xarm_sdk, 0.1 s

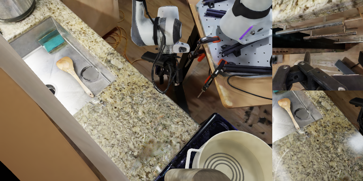R 311 166 95, 3 66 -75, 49 -67 -57, 82. Camera 514 489 911, -6 -37 -93, -99 15 0
arm.set_servo_cartesian([311.1, 165.8, 94.9, -143.0, -19.9, 21.8])
arm.set_gripper_position(850)

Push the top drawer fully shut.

finish()
